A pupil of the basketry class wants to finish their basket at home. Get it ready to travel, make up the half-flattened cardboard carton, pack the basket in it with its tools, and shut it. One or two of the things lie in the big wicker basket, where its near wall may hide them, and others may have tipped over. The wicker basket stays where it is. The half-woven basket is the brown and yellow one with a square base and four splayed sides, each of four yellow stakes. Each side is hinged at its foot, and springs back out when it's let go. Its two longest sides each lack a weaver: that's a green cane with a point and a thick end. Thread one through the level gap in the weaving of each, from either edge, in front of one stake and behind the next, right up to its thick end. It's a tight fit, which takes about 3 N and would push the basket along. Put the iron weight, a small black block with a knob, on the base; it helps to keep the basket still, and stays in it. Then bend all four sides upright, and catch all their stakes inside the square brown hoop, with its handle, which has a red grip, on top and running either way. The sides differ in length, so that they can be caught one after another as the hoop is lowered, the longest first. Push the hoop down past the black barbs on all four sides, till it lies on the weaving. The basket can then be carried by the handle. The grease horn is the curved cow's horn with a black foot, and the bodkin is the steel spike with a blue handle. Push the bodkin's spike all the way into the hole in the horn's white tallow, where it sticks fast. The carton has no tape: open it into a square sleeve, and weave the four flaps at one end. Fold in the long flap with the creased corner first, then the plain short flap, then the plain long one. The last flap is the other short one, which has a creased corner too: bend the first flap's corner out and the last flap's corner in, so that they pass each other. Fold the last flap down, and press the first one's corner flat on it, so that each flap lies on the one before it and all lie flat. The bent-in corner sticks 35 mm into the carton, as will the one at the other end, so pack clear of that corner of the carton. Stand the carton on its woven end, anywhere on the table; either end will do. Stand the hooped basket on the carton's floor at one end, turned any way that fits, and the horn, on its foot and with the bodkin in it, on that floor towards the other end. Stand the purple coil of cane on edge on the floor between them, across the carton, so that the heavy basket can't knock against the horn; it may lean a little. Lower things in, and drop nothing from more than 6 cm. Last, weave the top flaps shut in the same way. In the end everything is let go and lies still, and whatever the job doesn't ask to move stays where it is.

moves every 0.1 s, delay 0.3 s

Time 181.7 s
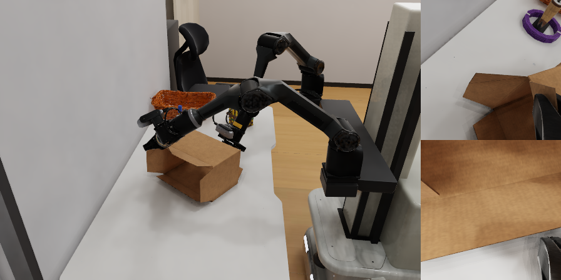C530 R509691535452579463440501580000 L458652509480557580587472541003

R483477471486500517500
R482482471487500515500
R482486471489500513500
R483489473490500511500
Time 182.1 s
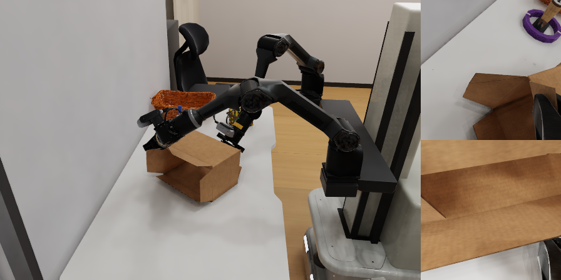C530 R505688531442569457440500580000 L458652508480557580587472541003

R483489475490500510500
R487487479492500509500
R490485483493501507500
R492483485493500506500
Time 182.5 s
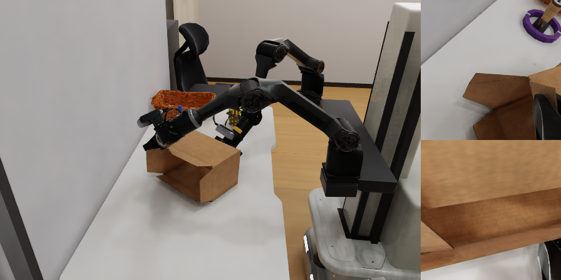C530 R502689526437561453440500580000 L458652508480557580587472541003

R492482485494500506500
R492482485494500506500
R492482485494500506500
R493483486494500505500
